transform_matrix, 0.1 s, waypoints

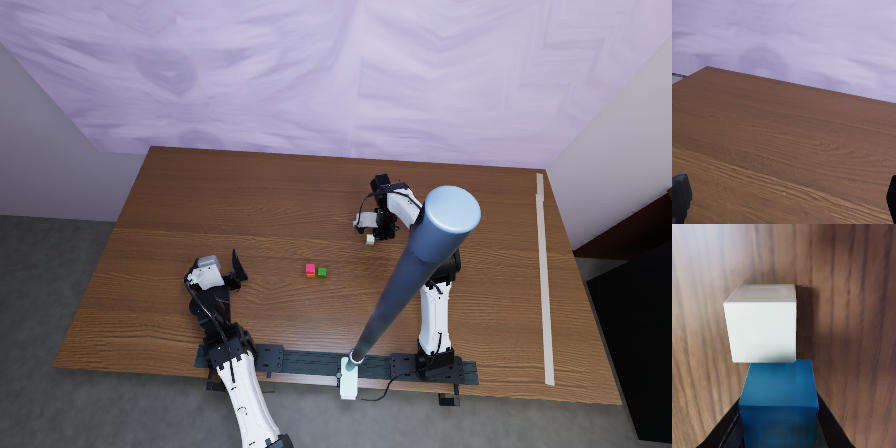R 409 -128 39, -1 0 -100, 100 -1 -1, 24. L 223 336 206, 95 29 -11, 29 -95 7, 96. Camera -100 18 1009, 49 1 -87, 5 -100 2
right matrix: 0.006 1.000 -0.008 0.409 1.000 -0.006 -0.002 -0.128 -0.002 -0.008 -1.000 0.039; gripper: 0.024
left matrix: 0.089 0.294 0.952 0.223 0.099 -0.953 0.285 0.336 0.991 0.069 -0.114 0.206; gripper: 0.096

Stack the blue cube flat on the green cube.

right matrix: -0.005 1.000 -0.003 0.376 1.000 0.005 -0.006 -0.091 -0.006 -0.003 -1.000 0.090; gripper: 0.000
left matrix: 0.087 0.295 0.952 0.223 0.099 -0.953 0.286 0.336 0.991 0.069 -0.112 0.206
